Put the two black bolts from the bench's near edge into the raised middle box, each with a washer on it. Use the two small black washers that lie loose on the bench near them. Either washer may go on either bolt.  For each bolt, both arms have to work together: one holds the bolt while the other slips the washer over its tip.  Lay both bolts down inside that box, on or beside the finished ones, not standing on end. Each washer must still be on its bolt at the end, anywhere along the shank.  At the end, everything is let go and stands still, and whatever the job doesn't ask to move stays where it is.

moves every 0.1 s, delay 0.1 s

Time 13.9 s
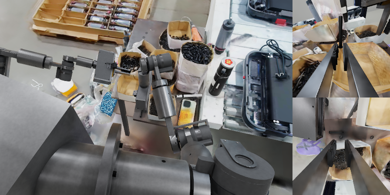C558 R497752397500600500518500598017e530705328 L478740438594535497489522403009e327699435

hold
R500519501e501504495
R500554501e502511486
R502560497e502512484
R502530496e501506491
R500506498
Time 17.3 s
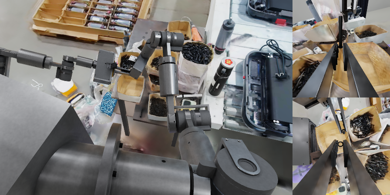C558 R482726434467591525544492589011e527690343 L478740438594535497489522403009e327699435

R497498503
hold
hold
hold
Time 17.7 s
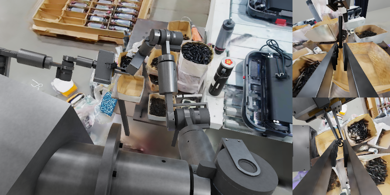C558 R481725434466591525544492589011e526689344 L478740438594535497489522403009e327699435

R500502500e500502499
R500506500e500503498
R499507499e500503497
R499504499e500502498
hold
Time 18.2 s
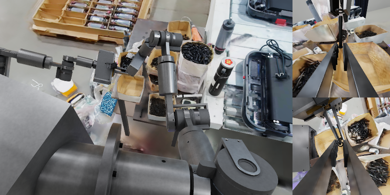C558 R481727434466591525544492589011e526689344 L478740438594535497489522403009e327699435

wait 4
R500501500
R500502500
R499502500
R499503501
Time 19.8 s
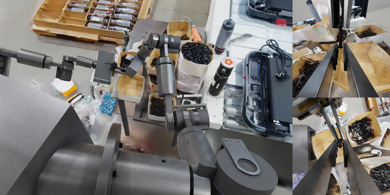C558 R480732436466591525545492589011e526690343 L478740438594535497489522403009e327699435

R499501500500500500507
hold
R500499500
R502494499
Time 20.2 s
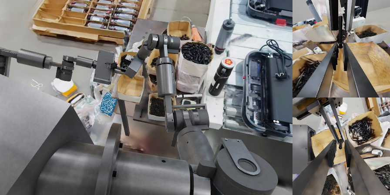C558 R480732435466591525545492589017e526690343 L478740438594535497489522403009e327699435

R504489497
R505488497
R505487497
R503491498
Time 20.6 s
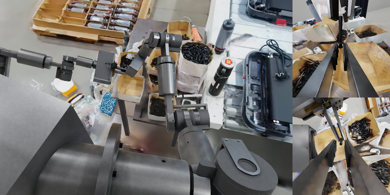C558 R481727434466591525544492589017e526689343 L478740438594535497489522403009e327699435

R501497500
hold
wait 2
R503500498499500500500e503500501
R513499492495502499500e509499503
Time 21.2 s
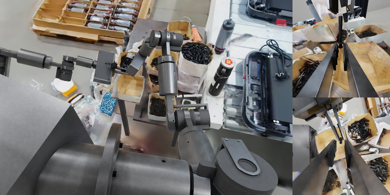C558 R482726433466591524544493589017e528689344 L478740438594535497489522403009e327699435

R526497483491503498500e517497506
R537494476488504497500e525496508
R545491470485505496500e531494509
R551487464483506495500e534492509
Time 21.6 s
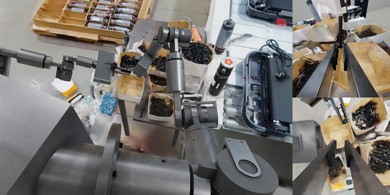C558 R497724422471595508550508587017e537687347 L478740438594535497489522403009e327699435

R553484461482507495500e535491508
R552481460482507494500e535490507
R549480462484506494500e532490505
R542481467487505494500e527492503
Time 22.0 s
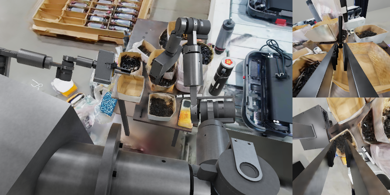C558 R518716405478596485559526577017e550684350 L478740438594535497489522403009e327699435

R532484474490504495500e521493502
R519490485494503497500e513496501
R507497495e505499500
hold
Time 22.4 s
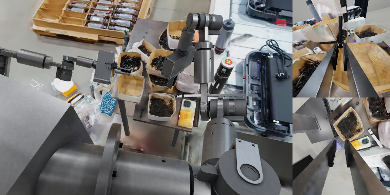C558 R527712397482595476564530571017e557682350 L478740438594535497489522403009e327699435

hold
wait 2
L509496506497497500500e508501498
L530485521488489498500e528503492
L552473533477480496500e549505483
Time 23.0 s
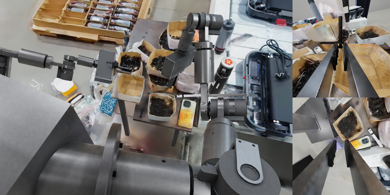C558 R527712397482595476564530571017e557682350 L484737442594534502497514401009e334699433

L561471534468475496500e563503476
L557475524465476496500e564499472
L546483511468480497500e554496473
L528491502479488498500e535496482
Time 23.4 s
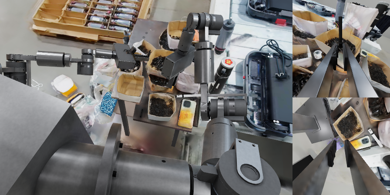C558 R527712397482595476564530571017e557682350 L506728454592536519531466411009e354700424

L511496499492496499500e513498493
L502500499
hold
hold
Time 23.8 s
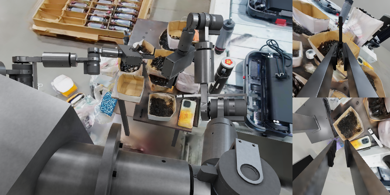C558 R527712397482595476564530571017e557682350 L509727454591536519534459415009e362698420

hold
L503502502498498501500e505498499
L509509506492494504500e517493496
L516515508485488507500e532486491
L519518507480483509500e543479485
L518519502478480511500e549474481
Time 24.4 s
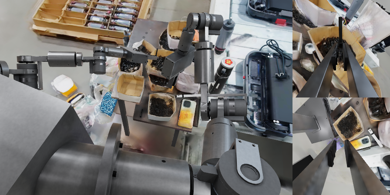C558 R527712397482595476564530571017e557682350 L514734457583550526553448433009e373693417

L514517496478478511500e550469477
L509512491480478510500e545468476
L503508487483479509500e538470477
L499504487488483508500e529476480
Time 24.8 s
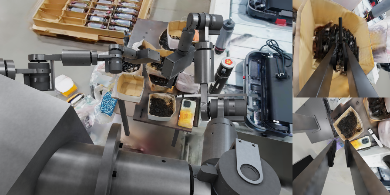C558 R527712397482595476564530571017e557682350 L517741455563571532578443473009e390682408

L499501491493491505500e517485488
L501499496498497501500e505495496
hold
hold
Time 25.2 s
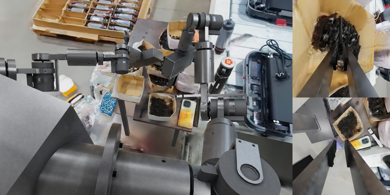C558 R527712397482595476564530571017e557682350 L517742452557575533582446482009e396677404

hold
hold
L499500500499500500508
L499499500499500500508
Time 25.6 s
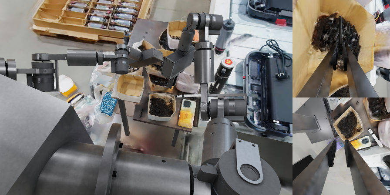C558 R527712397482595476564530571017e557682350 L517742452557576532582445483013e396677404

hold
hold
hold
hold
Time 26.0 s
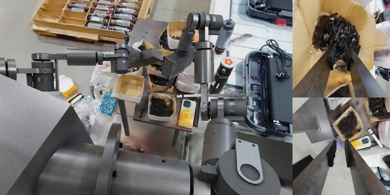C558 R527712397482595476564530571017e557682350 L517741452557576532582445483016e396676405

L500497498e500499501
L501488494501501503500e503492505
L500480489501503507500e507483509
L497474485501504510500e508477511
L491475481501504512500e508475512
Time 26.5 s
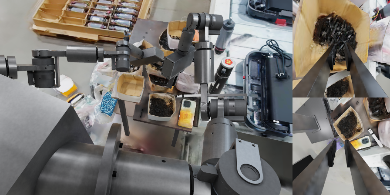C558 R527712397482595476564530571017e557682350 L516734447550581530586454480016e398671408

L485479480502505513500e507475512
L481485482502505514500e506477511
L482491487502504512500e506480508
L488494493502503507500e503488505
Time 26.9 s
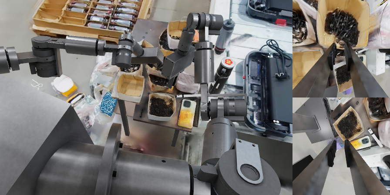C558 R527712397482595476564530571017e557682350 L508728439535589529592472473016e400662412

L495498498501501503500e501496502
hold
hold
hold
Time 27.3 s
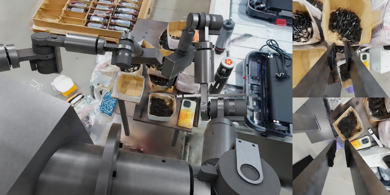C558 R527712397482595476564530571017e557682350 L507728439533590530593475472016e401660412

hold
L498509489498500501500e500503498
L493532461492500504500e501508490
L485555430485500507500e502515481
L476565410482499509500e502519476
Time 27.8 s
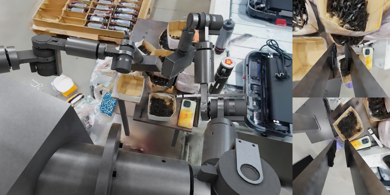C558 R527712397482595476564530571017e557682350 L503741422528594518594477475016e402663408

L470562406482498510500e501519474
L471549420485499509500e501516477
L480530449491499506500e500510485
L492512481497499502500e500504494
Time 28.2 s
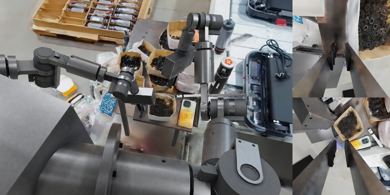C558 R527712397482595476564530571017e557682350 L492761390516599498597484481016e402669400

L499502497
hold
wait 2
L500509499e501502492
L499523499e503507479
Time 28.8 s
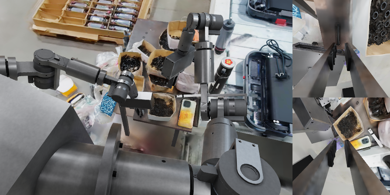C558 R527712397482595476564530571017e557682350 L492763389516599497597484482016e402670397

L498525500e503507477
L498513499e502502487
L499502499
hold
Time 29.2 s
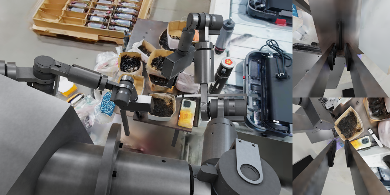C558 R527712397482595476564530571017e557682350 L492770389516599497597484482016e402672393

hold
hold
L500501500500500500491
L500501500500500500491
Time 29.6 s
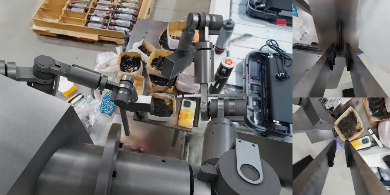C558 R527712397482595476564530571017e557682350 L492770389516599497597484482010e402672393

hold
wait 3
L501499502500502500500e500499500
L502495506502506498500e497500510
L504489510505510496500e492502524
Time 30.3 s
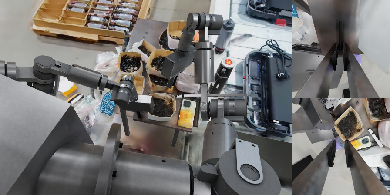C558 R527712397482595476564530571017e557682350 L492769390517599498596483478009e401672396

L505483514506512495500e489501531
L505477517507514493500e486500536
L505473516507514492500e483501539
L504472514506512492500e484499534
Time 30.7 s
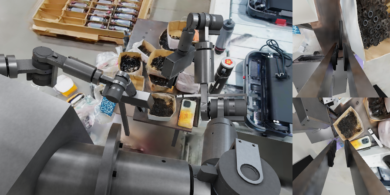C558 R527712397482595476564530571017e557682350 L495759396527596504587477457009e397673408

L503475511505510493500e486499527
L501484507503506495500e490500517
L500494503501502498500e496500507
hold
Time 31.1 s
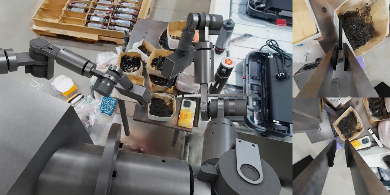C558 R527712397482595476564530571017e557682350 L495752399534594505581473448009e392672417

hold
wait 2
L502500502500501499500e499501501
L506501508501503496500e494506504
L511503517503506491500e486513508
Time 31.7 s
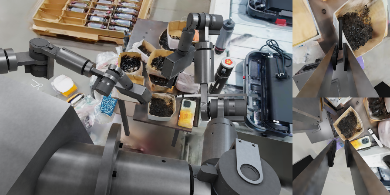C558 R527712397482595476564530571017e557682350 L497752400537593505579471446009e390674418

L514503526505508487500e478518512
L513502533507510485500e472522514
L511500538509512483500e466525515
L507497541512514481500e460527516
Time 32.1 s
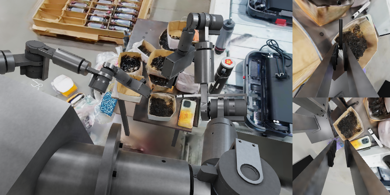C558 R527712397482595476564530571017e557682350 L504752414559580507561461431009e379682423

L500493542516516481500e454527515
L491491541519516481500e451526514
L483489538521516482500e448524512
L476488532523517484500e447521510
